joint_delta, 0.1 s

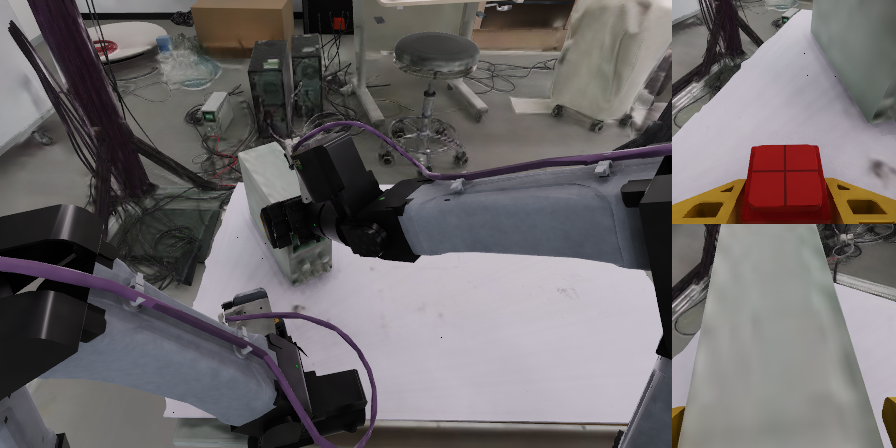R joints 49 105 71 -1 16 12, 373 49 145, 73 41 -55, 48 -88 -1, 92. L joints -73 107 46 -39 -69 -101, 220 119 49, 87 33 -35, 36 -93 1, 33. Camera -71 -9 552, 71 2 -70, 2 -100 0

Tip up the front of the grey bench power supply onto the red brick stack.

R497519503498482484501 L496498495483469486467
